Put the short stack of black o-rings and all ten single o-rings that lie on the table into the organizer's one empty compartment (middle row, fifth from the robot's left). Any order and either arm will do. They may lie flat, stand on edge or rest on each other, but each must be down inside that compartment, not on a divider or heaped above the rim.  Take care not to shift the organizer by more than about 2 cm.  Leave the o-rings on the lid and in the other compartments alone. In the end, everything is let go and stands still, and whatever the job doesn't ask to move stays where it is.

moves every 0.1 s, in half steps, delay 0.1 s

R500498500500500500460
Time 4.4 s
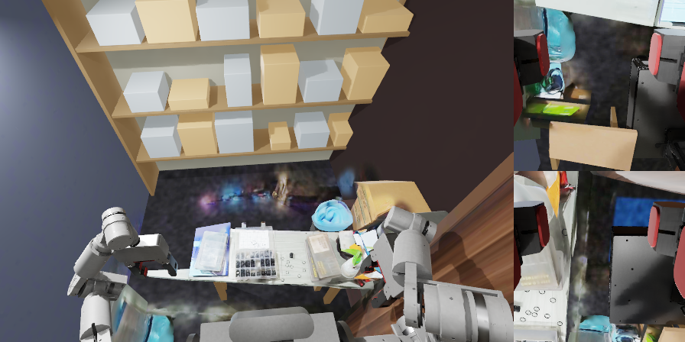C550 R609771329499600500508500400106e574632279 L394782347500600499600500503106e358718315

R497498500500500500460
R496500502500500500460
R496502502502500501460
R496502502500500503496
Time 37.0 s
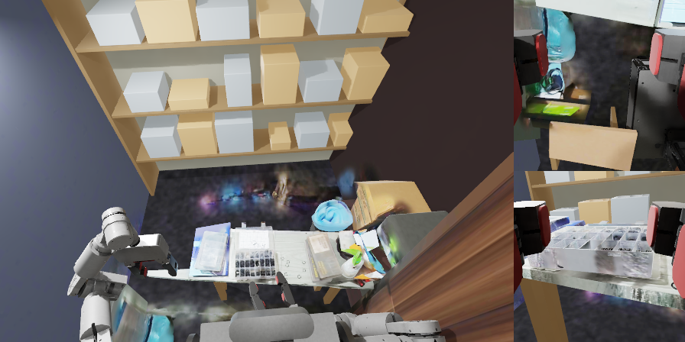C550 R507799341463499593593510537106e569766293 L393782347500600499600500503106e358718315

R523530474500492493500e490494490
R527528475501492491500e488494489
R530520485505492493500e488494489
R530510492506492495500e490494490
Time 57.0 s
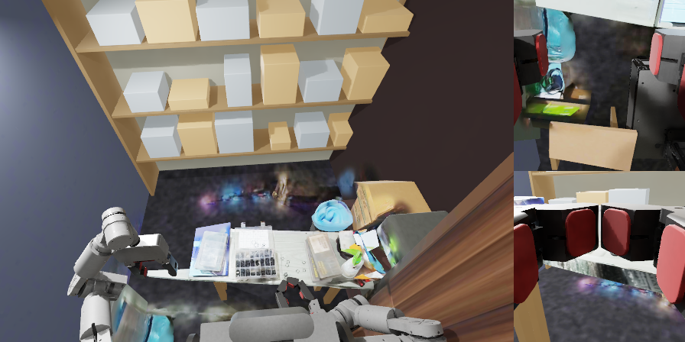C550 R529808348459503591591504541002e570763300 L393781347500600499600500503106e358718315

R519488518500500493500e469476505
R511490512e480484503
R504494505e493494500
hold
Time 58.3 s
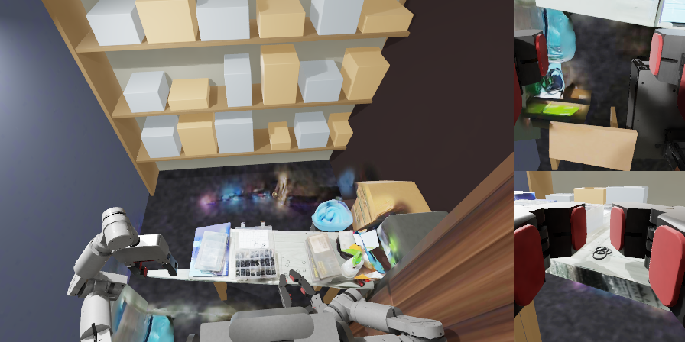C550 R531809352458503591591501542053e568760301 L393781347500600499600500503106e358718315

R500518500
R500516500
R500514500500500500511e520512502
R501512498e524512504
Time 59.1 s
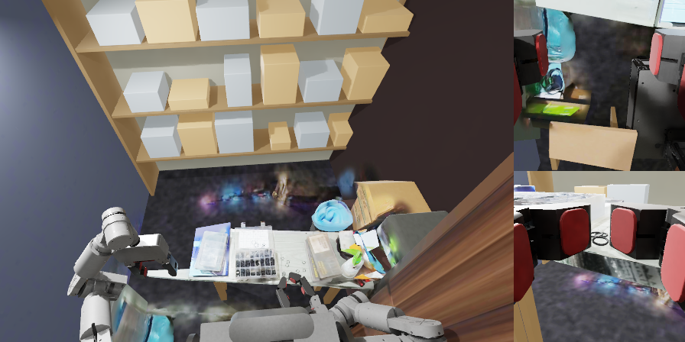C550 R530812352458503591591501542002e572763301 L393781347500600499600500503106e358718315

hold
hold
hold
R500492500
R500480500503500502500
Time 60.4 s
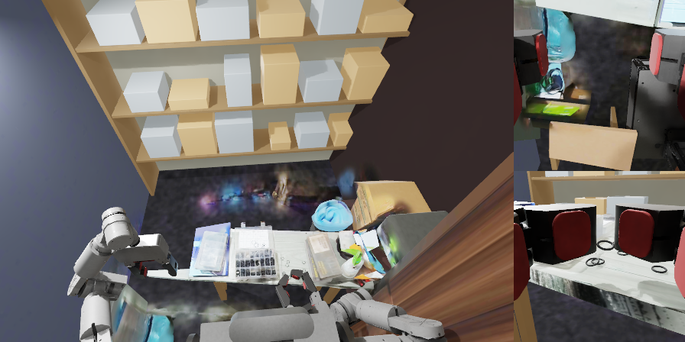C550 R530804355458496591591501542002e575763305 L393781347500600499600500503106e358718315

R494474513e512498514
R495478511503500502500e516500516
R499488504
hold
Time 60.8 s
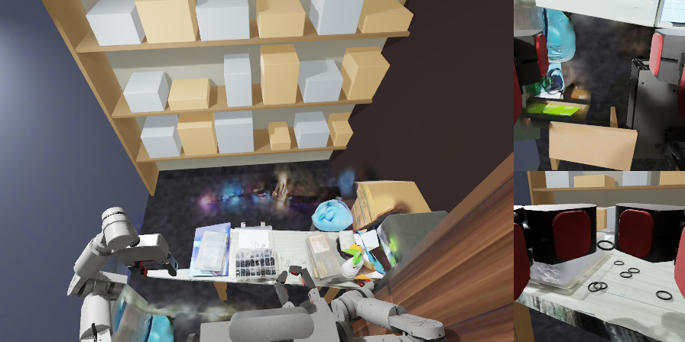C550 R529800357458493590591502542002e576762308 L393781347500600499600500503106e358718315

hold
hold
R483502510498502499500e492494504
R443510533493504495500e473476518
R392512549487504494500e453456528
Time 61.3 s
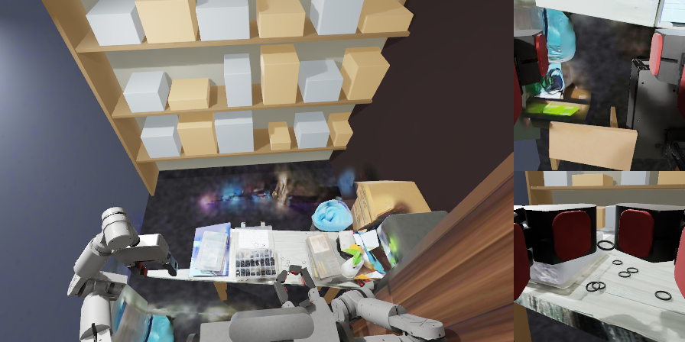C550 R525801360460496591591500540002e573759309 L393781347500600499600500503106e358718315

R356500548485500494500e445442532
R358492535486496495500e453446525
R397486518491496499500e468462514
R455492505e487484505
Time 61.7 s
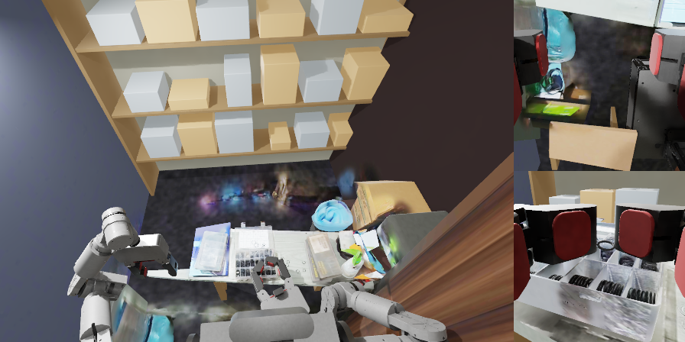C550 R500800368459505591591501541002e566751314 L393781347500600499600500503106e358718315

R492498501
hold
hold
hold
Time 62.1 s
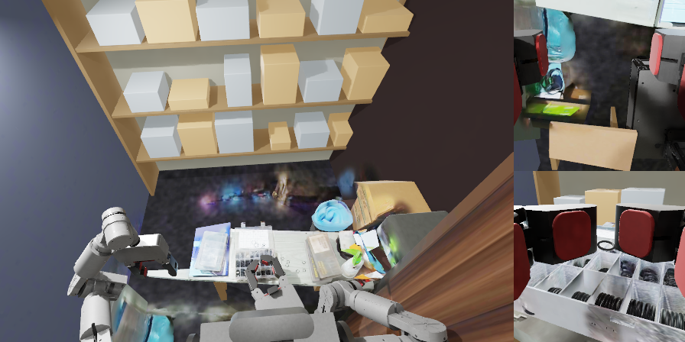C550 R496799368458505591591502542002e564749315 L393781347500600499600500503106e358718315

hold
R495506504
R493512507
R493514507
R494512505e526524498
R496506502e530526502
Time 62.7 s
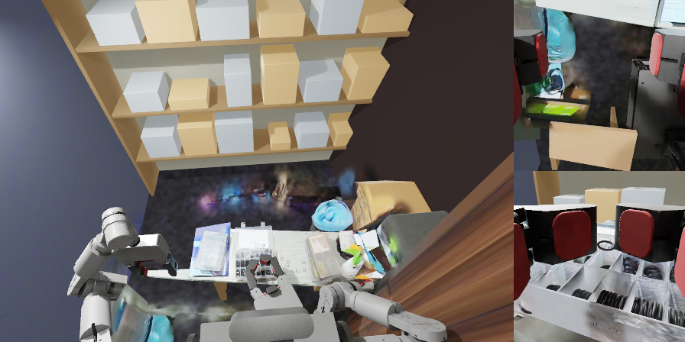C550 R495801370458505591591501542002e565750314 L393781347500600499600500503106e358718315

R498504499
R500506500
R500504500500500500536
R500500500500500500536e520516502
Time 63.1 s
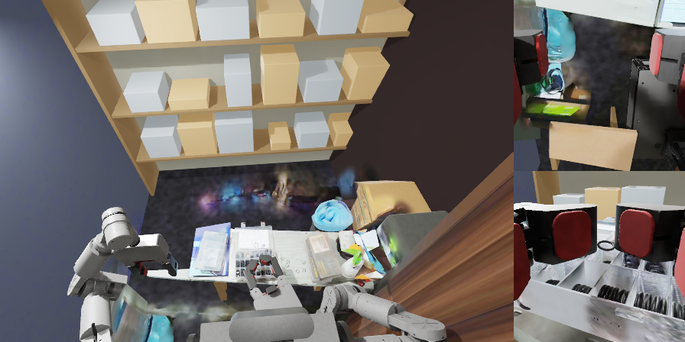C550 R495802370459505591591501541032e569754314 L393781347500600499600500503106e358718315

R500498500500500500509e525518503
hold
R500486500500492500540
R498476499500484500540
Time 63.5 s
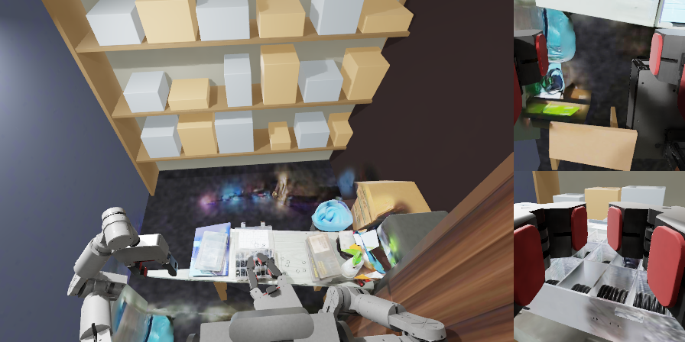C550 R495803369457506590591501543050e572755316 L393781347500600499600500503106e358718315

R500470503500480500538e542476552
R502468504502482501540e548476551
R502482504502490501511
hold
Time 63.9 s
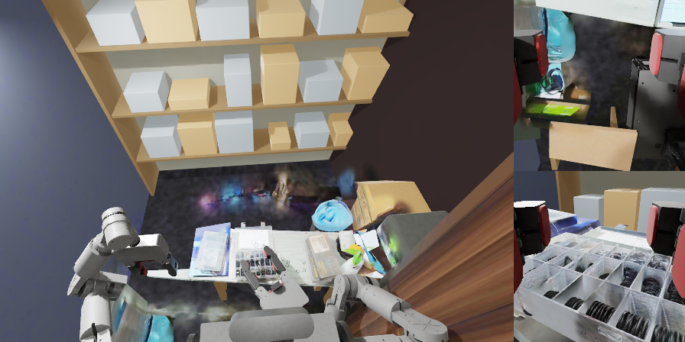C550 R495797370447505585585501553106e579751324 L393781347500600499600500503106e358718315

hold
hold
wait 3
R510500500495504504500e496498499
R534502500482514512500e486492500
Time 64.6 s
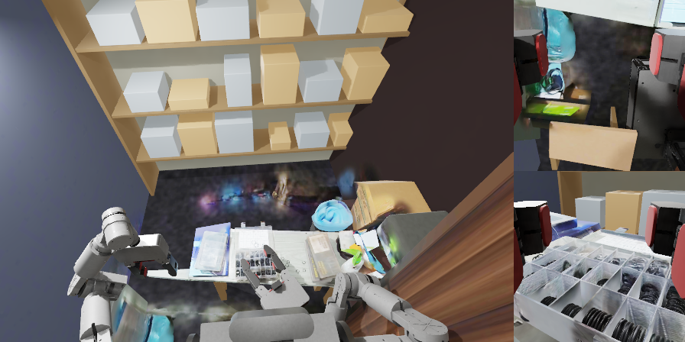C550 R496797369447506584585503553106e578749325 L393781347500600499600500503106e358718315

R563504498469524523500e474486499
R579500492466530527500e468482497
R585496487470530525500e467482494
R573492483479524519500e472484495
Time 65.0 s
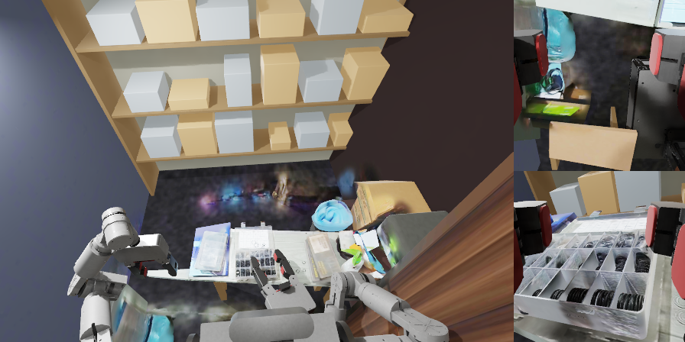C550 R509798368460517590590526535106e575747325 L393781347500600499600500503106e358718315

R547492489488516511500e481490496
R517494497495506504500e493496500
R503498500
hold
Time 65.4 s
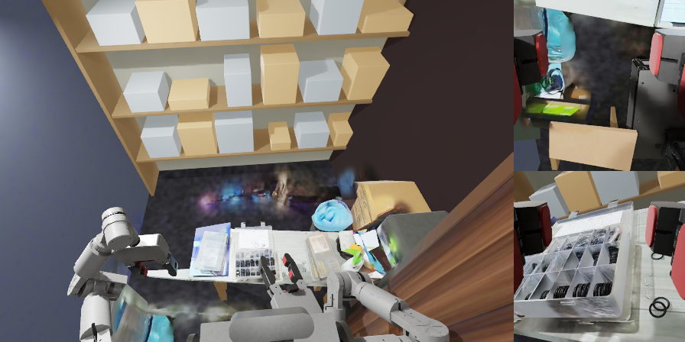C550 R517797366467522592591535524106e571745324 L393781347500600499600500503106e358718315

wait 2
R506502499499502502500e497500498
R520512497493508503500e491494499
R538520495486514502500e484486501
R555524492483516503500e479480502
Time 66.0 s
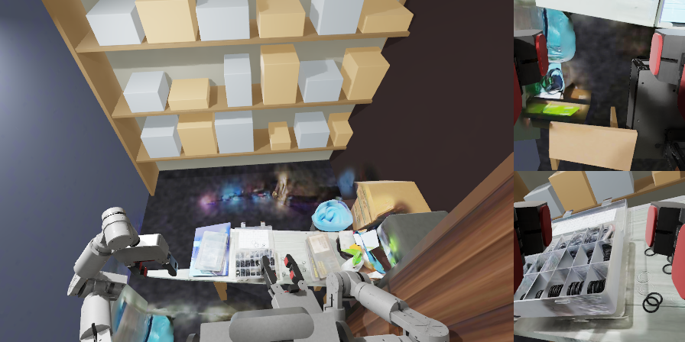C550 R520799366471525592591537519106e570744324 L393781347500600499600500503106e358718315

R566520490483520503500e477476501
R570514488486520502500e476476500
R566506490490518500500e477478498
R550500491493514500500e484482498
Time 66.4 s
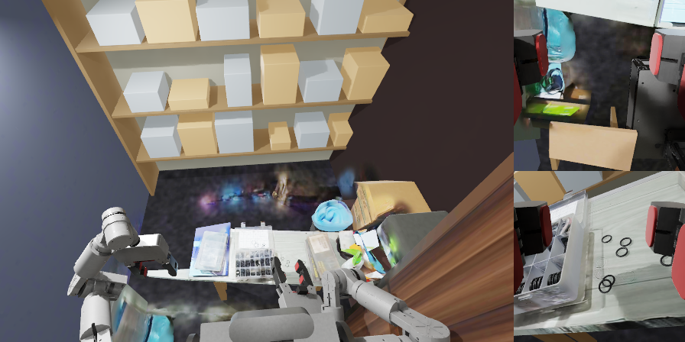C550 R535803363484536592591541500106e565740324 L393781347500600499600500503106e358718315

R532498496497508498500e490490500
R514498498e496496499
hold
hold
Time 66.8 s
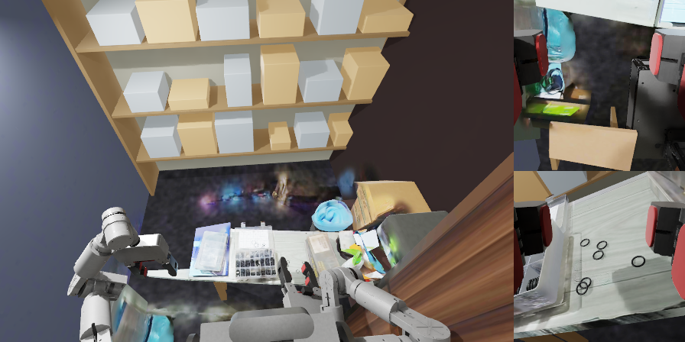C550 R539803363488538592592540496106e563738324 L393781347500600499600500503106e358718315

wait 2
R500508503e500502500
R501526506e501504498
R503530507e502506497
R500516503e501502498
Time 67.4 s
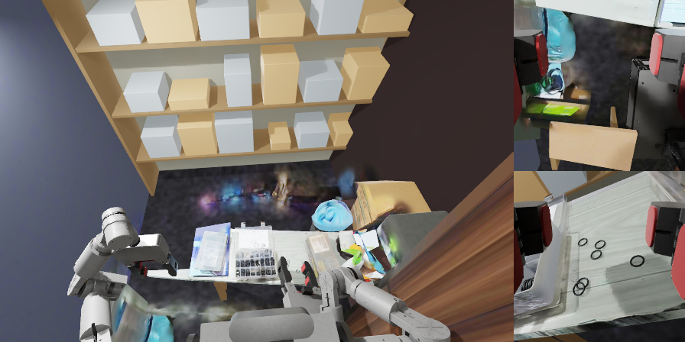C550 R539805364488537592592540496106e563738324 L393781347500600499600500503106e358718315

hold
hold
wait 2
R484500481493500507500e501504498
R457496450484500516500e503512495
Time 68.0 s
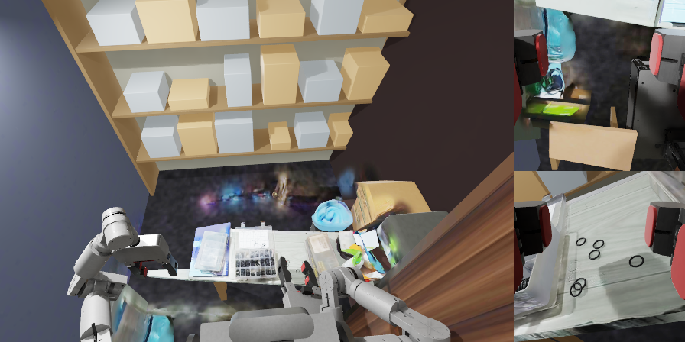C550 R539805364487537592592540496106e563738323 L393781347500600499600500503106e358718315

R454492448483500517500e503516492
R475496473490502510500e501508496
R496500495
hold
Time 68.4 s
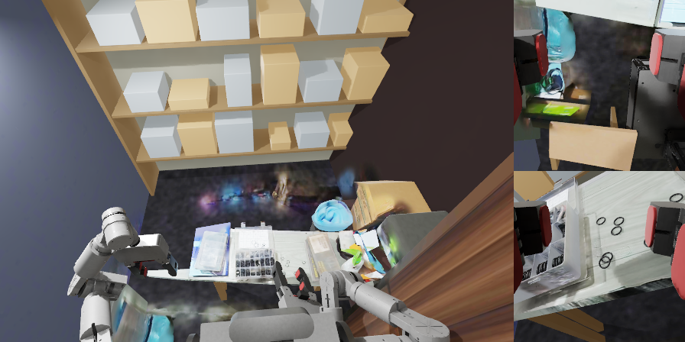C550 R533804357484543589588546493106e564740323 L393781347500600499600500503106e358718315

hold
hold
R495486504503496502500e499494504
R488458514508490503500e498480510
R487452515509490501500e496476512
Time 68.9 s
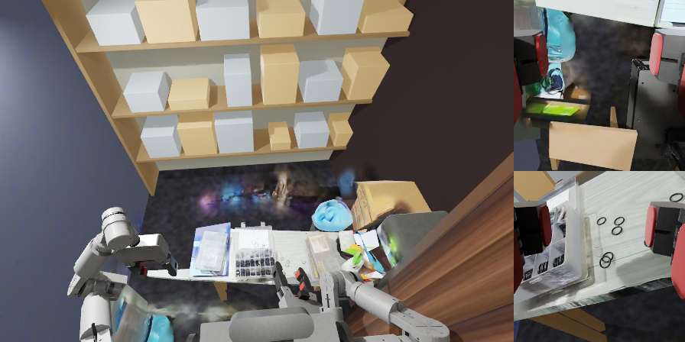C550 R532802357481543589588547496106e564739323 L393781347500600499600500503106e358718315

R493470510504496501500e498486506
R498490503
hold
hold
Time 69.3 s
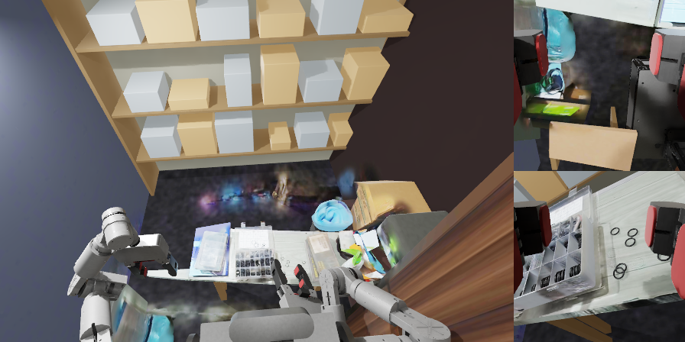C550 R531798358480540589587548498106e563737324 L393781347500600499600500503106e358718315

hold
R502498501501500498460
R502496501501500498460
R500496500500500500460
R500498500500500500460e507508500
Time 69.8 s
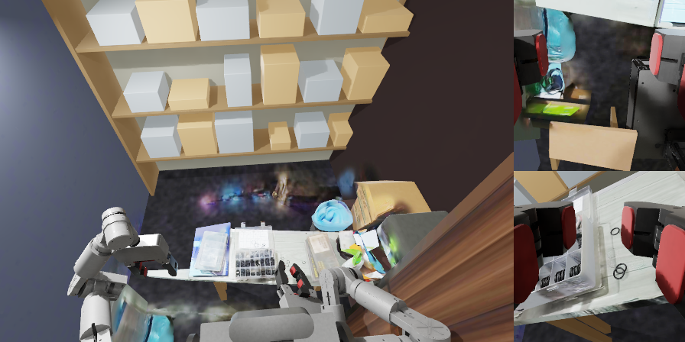C550 R531798358480541589588548498034e563737324 L393781347500600499600500503106e358718315

R500500500500500500496e507508500
R500500500500500500489
hold
hold
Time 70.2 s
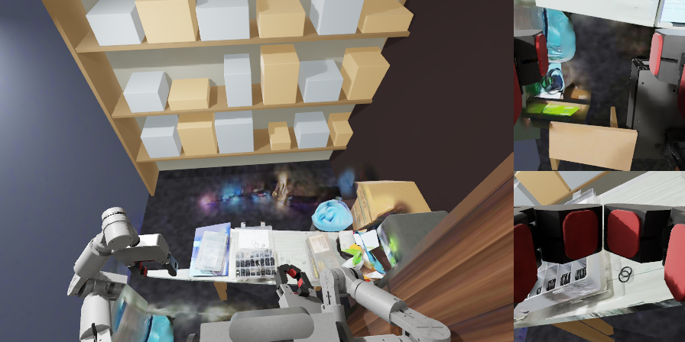C550 R530797358479539589587549499001e564737325 L393781347500600499600500503106e358718315

R500500500500500500505
R502502501501500498500e501504498
R505508503505500496500e500512493
R508514506509502491500e499522484
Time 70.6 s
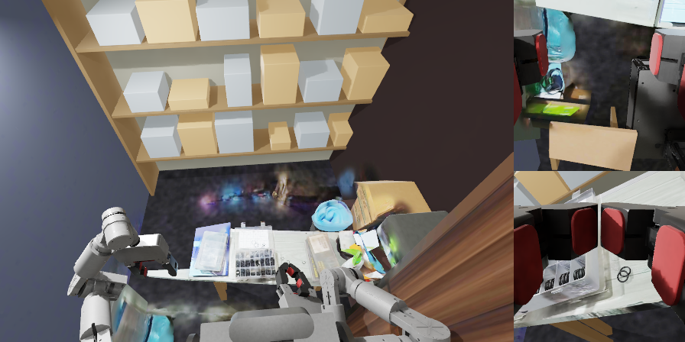C550 R530797359479539590588548499002e564738324 L393781347500600499600500503106e358718315

R511522505511502488500e500532476
R512526504515504486500e500540468
R516528502517504483500e500548458
R520528499519504479500e501550454
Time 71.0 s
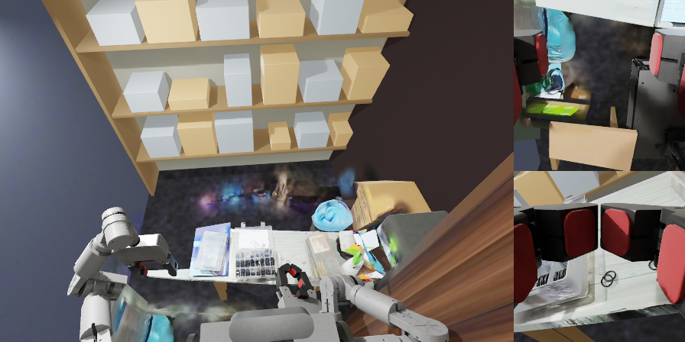C550 R533802360486530594592538501002e564746318 L393781347500600499600500503106e358718315

R520524497519506479500e500550448
R521520491519506479500e501548442
R522516486521508478500e502548438
R523510482521508478500e502542435
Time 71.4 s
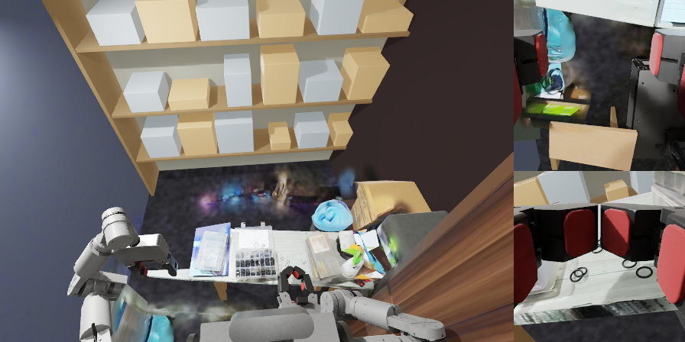C550 R538806359495517598597522501002e565756307 L393781347500600499600500503106e358718315

R522506479519508479500e502538438
R521500478517508480500e504532439
R517496475514508483500e502526445
R516494477513506485500e501520450
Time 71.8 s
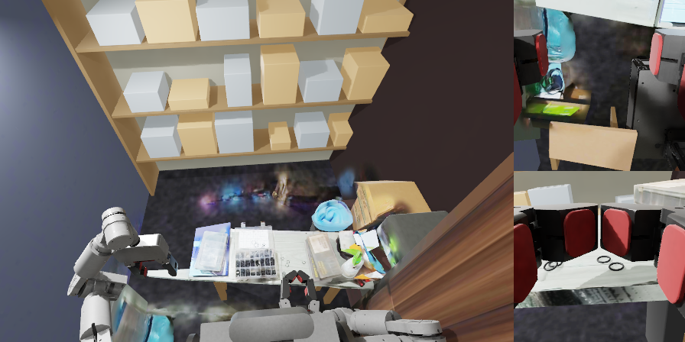C550 R542806356502505600600509498002e565763296 L393781347500600499600500503106e358718315

R514494480511506488500e502516460
R510494485509506491500e502510470
R507496490503502495500e502506484
R502498497e501502498
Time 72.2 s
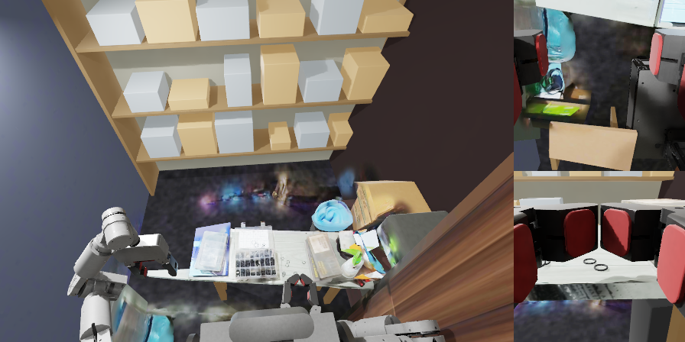C550 R545805352506498600600502494002e565766287 L393781347500600499600500503106e358718315

hold
hold
hold
hold
R502506501498502499540
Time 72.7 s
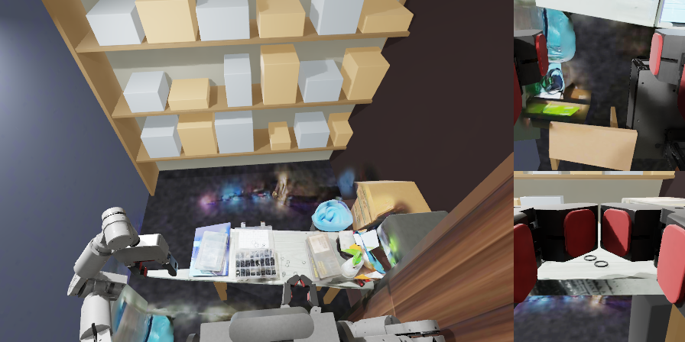C550 R545806351506498600600502494002e565766287 L393781347500600499600500503106e358718315

R505514503497502500540
R505518503494502501515
R503522502494500501505
R502522501494500501500e513508502
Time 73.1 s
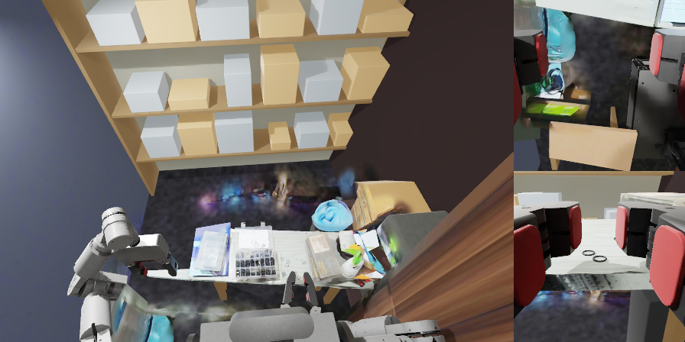C550 R545809351506501600600502494034e566766287 L393781347500600499600500503106e358718315

R500522500494502501512
R500516500
R500516500496500499500
R500514500498500499509
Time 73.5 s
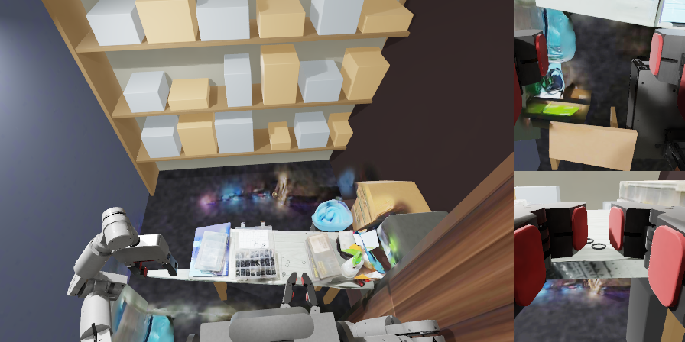C550 R545811352507503600600502493043e567767287 L393781347500600499600500503106e358718315

R500510500e514512490
R498506499500500500460e513510495
R498502499500500500470
hold
